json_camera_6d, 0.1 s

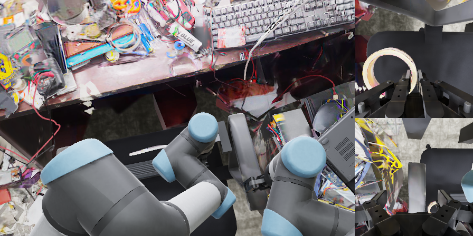R 230 163 1023, 0 33 94, -98 20 -7, 85. L 70 116 1318, 1 33 94, 22 92 -32, 11. Camera 1157, 0 -33 -94
{"right": {"position": [0.230, 0.163, 1.023], "rotation": [0.211, 0.922, -0.324, -0.978, 0.198, -0.072], "gripper": 0.085}, "left": {"position": [0.070, 0.116, 1.318], "rotation": [0.976, -0.207, 0.060, 0.215, 0.922, -0.323], "gripper": 0.011}}

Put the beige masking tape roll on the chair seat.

{"right": {"position": [0.230, 0.164, 1.023], "rotation": [0.211, 0.923, -0.323, -0.978, 0.198, -0.072], "gripper": 0.085}, "left": {"position": [0.060, 0.184, 1.348], "rotation": [0.977, -0.205, 0.065, 0.215, 0.921, -0.325], "gripper": 0.000}}
